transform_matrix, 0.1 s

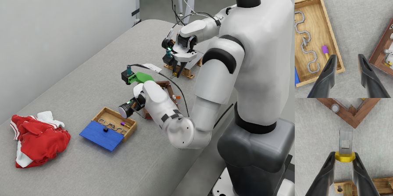R 250 -116 54, 12 16 -98, 98 -18 9, 16. L 273 139 94, 61 -31 -73, -32 -94 13, 22. Camera -232 934 895, 38 -67 -64, -87 -50 1
right matrix: 0.165 0.979 0.122 0.250 0.970 -0.184 0.160 -0.116 0.179 0.092 -0.980 0.054; gripper: 0.016
left matrix: 0.728 -0.319 0.607 0.273 -0.151 -0.938 -0.311 0.139 0.669 0.135 -0.731 0.094; gripper: 0.022

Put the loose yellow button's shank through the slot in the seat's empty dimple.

right matrix: 0.041 0.993 0.109 0.253 0.905 -0.084 0.418 -0.087 0.424 0.082 -0.902 0.072; gripper: 0.000
left matrix: 0.571 -0.558 0.602 0.267 -0.242 -0.815 -0.526 0.113 0.785 0.155 -0.600 0.092; gripper: 0.024
